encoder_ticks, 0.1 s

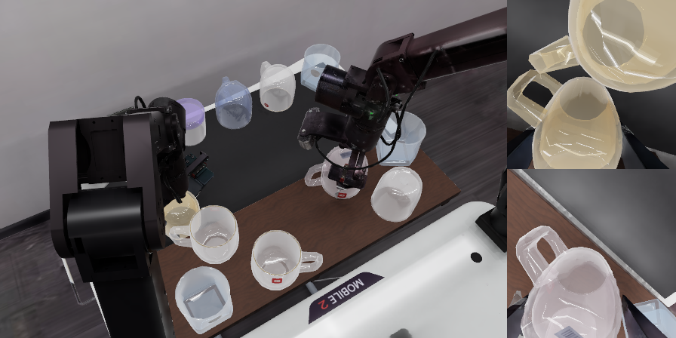R joints 36 94 54 -46 1 -5, 230 -144 108, 5 4 -100, 65 -76 0, 87. L joints -24 115 70 -42 -4 -45, 330 160 62, 5 2 -100, 36 -93 0, 77. Camera -78 235 785, 48 -28 -83, -50 -87 0
2460,3112,2661,1530,2063,1986,87,1769,3351,2849,1576,2004,1532,77

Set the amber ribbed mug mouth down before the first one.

2460,3115,2661,1533,2062,1992,47,1772,3353,2846,1579,2015,1539,88
